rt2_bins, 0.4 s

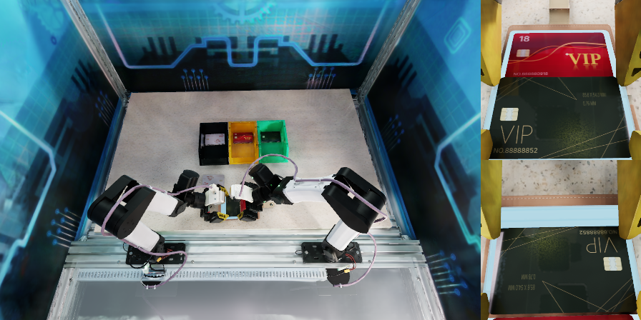R 173 11 24, -2 68 -73, 100 3 0, 84. L 170 65 23, 1 -87 -50, -100 -2 0, 79. Camera -166 0 942, 50 1 -86, 0 -100 -1

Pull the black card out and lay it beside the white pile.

0 128 125 130 130 127 128 33 128 128 128 128 128 128 36
